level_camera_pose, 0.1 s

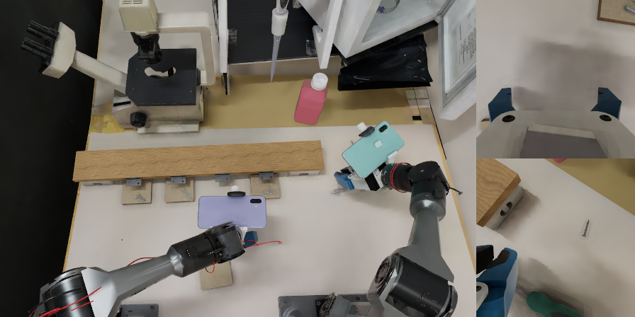R 296 915 329, -30 85 43, 81 -2 59, 10. L -6 935 158, 9 96 26, 98 -13 15, 97. Camera 973, 1 92 38, 100 -1 0
R574729332470585543581498559010 L499734289509596526598487515097

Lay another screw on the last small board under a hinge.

R578728341474586544585498553019 L498730287501596528598494517098
